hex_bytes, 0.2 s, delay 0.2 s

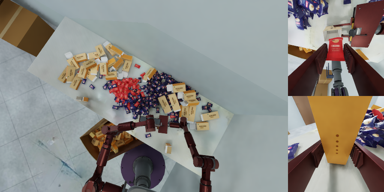R 69 1396 -111, -95 30 7, 8 1 100, 40. L 51 1228 -102, 5 97 -22, 98 -9 -17, 29. Camera 1441, 0 99 11, 100 0 0

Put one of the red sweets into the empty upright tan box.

80080080080080080095A7F98067FF7F88127FCBB6
